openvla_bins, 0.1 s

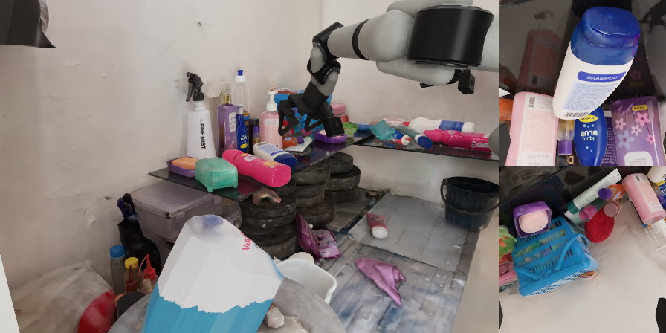R 438 -233 923, -64 43 63, -75 -19 -63, 89. L 116 -96 901, -36 65 67, -80 16 -58, 89. Camera 574, 0 -95 -31

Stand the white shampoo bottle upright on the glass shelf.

128 128 128 128 128 128 253 125 131 135 123 139 128 253
